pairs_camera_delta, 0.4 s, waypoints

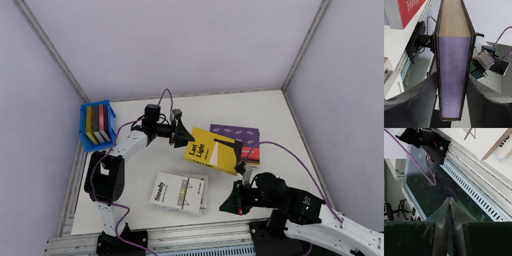R 103 264 719, -84 12 52, 54 9 84, 0. L -3 52 875, 99 14 9, 15 -59 -79, 32. Camera 976, -2 -54 -84

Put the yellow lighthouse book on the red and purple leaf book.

R: position x=+0 y=+0 z=+0 | L: position x=+64 y=-54 z=+29 rotation rx=+5.0 ry=-1.8 rz=-7.9 grip=-32
